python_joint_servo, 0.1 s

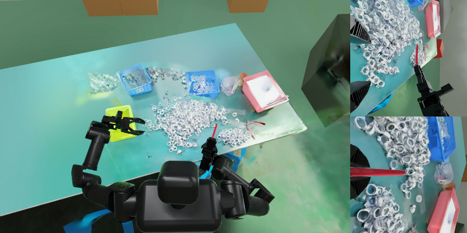R joints -1 -45 35 -136 -66 18 -82, 419 -234 81, 80 -32 -51, -37 -93 0, 14. L joints -35 55 -25 -88 37 12 -81, 467 212 194, 0 -93 -38, -100 0 1, 59. Camera -86 0 1307, 49 1 -87, -1 -100 -2
right.servo_j([-0.021, -0.781, 0.605, -2.369, -1.146, 0.309, -1.425])
right.gripper.move(0.014)
left.servo_j([-0.603, 0.968, -0.438, -1.536, 0.648, 0.203, -1.418])
left.gripper.move(0.059)

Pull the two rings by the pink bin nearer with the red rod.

right.servo_j([0.076, -0.675, 0.643, -2.329, -0.930, 0.302, -1.372])
right.gripper.move(0.000)
left.gripper.move(0.060)
